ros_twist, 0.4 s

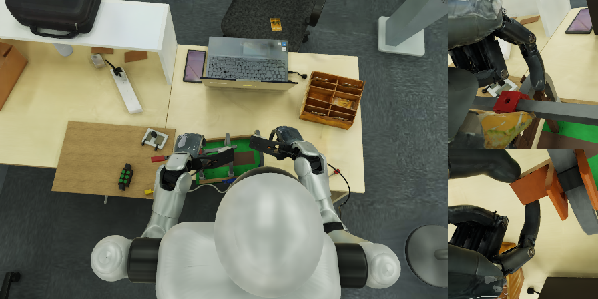R 408 -109 136, -4 35 -93, 99 10 0, 20, tips 29 113 123, 18 142 135, 2 107 74, -19 110 78, -39 109 74. L 374 126 172, 4 -21 -98, -98 -19 0, 26, tips 55 -112 114, 58 -145 129, 28 -105 67, 7 -114 72, -12 -119 68. Camera -21 46 1323, 33 1 -94, 3 -100 0

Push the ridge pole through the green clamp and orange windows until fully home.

right_twist: {linear: {x: 0.000, y: 0.000, z: 0.000}, angular: {x: 0.00, y: 0.00, z: 0.00}}
right_gripper: {position: 0.000}
right_thumb: {thumb_x: 0.000, thumb_y: 0.000, thumb_z: 0.000}
right_index: {index_x: 0.000, index_y: 0.000, index_z: 0.000}
right_middle: {middle_x: 0.000, middle_y: 0.000, middle_z: 0.000}
right_ring: {ring_x: 0.000, ring_y: 0.000, ring_z: 0.000}
right_little: {little_x: 0.000, little_y: 0.000, little_z: 0.000}
left_twist: {linear: {x: 0.001, y: -0.004, z: -0.017}, angular: {x: 0.00, y: 0.00, z: 0.00}}
left_gripper: {position: 0.024}
left_thumb: {thumb_x: 0.000, thumb_y: 0.000, thumb_z: 0.000}
left_index: {index_x: 0.000, index_y: 0.000, index_z: 0.000}
left_middle: {middle_x: 0.000, middle_y: 0.000, middle_z: 0.000}
left_ring: {ring_x: 0.000, ring_y: 0.000, ring_z: 0.000}
left_little: {little_x: 0.000, little_y: 0.000, little_z: 0.000}
